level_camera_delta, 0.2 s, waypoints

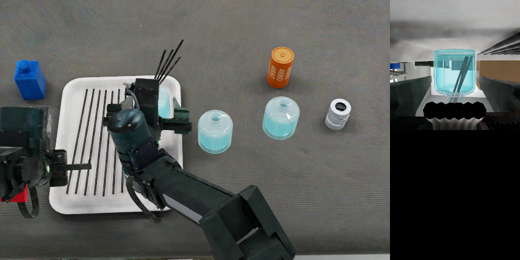R -86 826 617, 7 27 96, -100 -1 7, 83. L -257 790 438, -3 87 49, -100 0 -6, 13. Camera 879, 0 83 55, 100 0 0

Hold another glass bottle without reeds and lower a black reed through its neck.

R500494489497499499502 L500500500500500500500
